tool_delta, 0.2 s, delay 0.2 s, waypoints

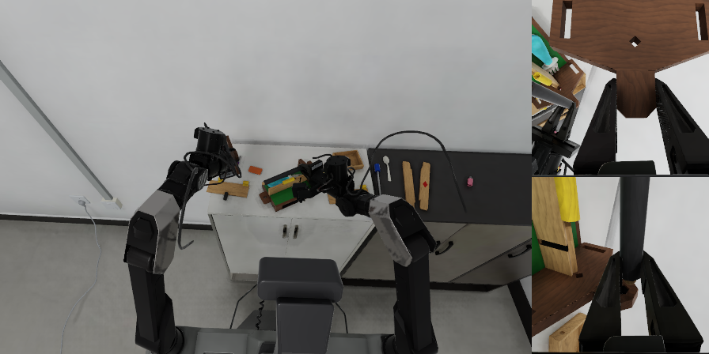R 122 802 579, -52 42 74, -20 -91 37, 16. L -96 713 563, 33 62 71, -30 -65 70, 28. Camera 927, 0 83 56, 100 0 0

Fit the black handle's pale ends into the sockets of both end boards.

R495494502501500501484 L500497501501500501472
